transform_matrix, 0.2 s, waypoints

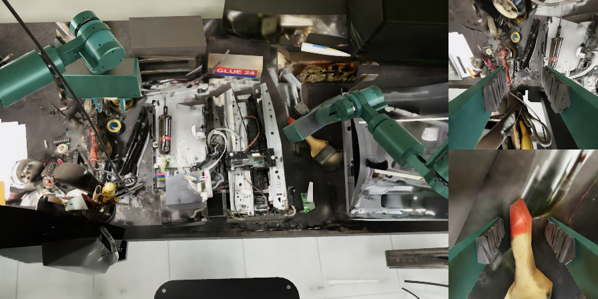R 583 -212 16, 28 19 -94, 55 -84 -1, 54. L 533 256 279, -5 5 -100, -1 -100 -5, 44. Camera 33 14 1331, 34 -1 -94, -3 -100 0
right matrix: 0.790 0.547 0.277 0.583 0.512 -0.837 0.192 -0.212 0.337 -0.010 -0.942 0.016; gripper: 0.054
left matrix: 0.999 -0.010 -0.049 0.533 -0.007 -0.999 0.053 0.256 -0.050 -0.053 -0.997 0.279; gripper: 0.044

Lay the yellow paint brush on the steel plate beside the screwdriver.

right matrix: 0.785 0.552 0.281 0.583 0.514 -0.834 0.202 -0.212 0.345 -0.014 -0.938 0.014; gripper: 0.055
left matrix: 0.999 -0.017 -0.043 0.533 -0.015 -0.998 0.055 0.257 -0.044 -0.055 -0.998 0.276
